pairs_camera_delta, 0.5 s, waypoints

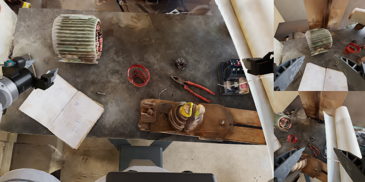R 324 -91 573, -15 -30 94, 97 -24 8, 82. L -299 -77 700, 27 -48 84, 93 35 -11, 83. Camera 904, 0 -25 -97

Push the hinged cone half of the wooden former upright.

L: position x=+205 y=-13 z=-26 rotation rx=-12.4 ry=-4.9 rz=+0.9
